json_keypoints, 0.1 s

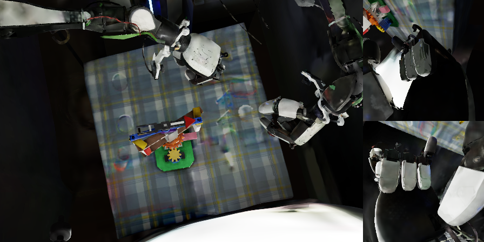R 335 66 92, -32 24 -92, -60 -80 -1, 51, tips 37 115 74, 40 38 80, 22 77 8, 37 76 -6, 51 75 -20. L 512 194 145, -7 -99 -10, 51 5 -86, 24, tips 45 -94 67, 42 -43 69, 27 -70 9, 41 -69 -5, 55 -66 -17. Camera 666 -52 1104, -19 5 -98, 23 97 0
{"right": {"points": [373.3, 36.5, 202.1, 356.4, 94.2, 92.3, 313.9, 37.2, 91.9], "thumb": [37.1, 114.6, 73.6], "index": [40.0, 38.1, 79.9], "middle": [21.8, 77.4, 7.5], "ring": [37.4, 75.9, -5.5], "little": [51.2, 75.0, -19.6]}, "left": {"points": [520.4, 312.8, 157.3, 523.1, 194.8, 126.5, 500.8, 192.6, 164.0], "thumb": [44.6, -94.1, 67.4], "index": [42.3, -43.1, 68.6], "middle": [26.6, -70.1, 8.6], "ring": [41.1, -68.6, -4.9], "little": [55.0, -66.2, -17.4]}}

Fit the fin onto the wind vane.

{"right": {"points": [373.5, 35.5, 185.4, 357.3, 95.7, 75.7, 311.3, 33.0, 75.7], "thumb": [37.2, 114.4, 73.6], "index": [40.0, 38.3, 79.9]}, "left": {"points": [520.2, 313.0, 157.3, 524.7, 195.1, 123.9, 499.3, 192.6, 166.5], "thumb": [44.6, -93.2, 67.2], "index": [42.3, -44.0, 68.4]}}
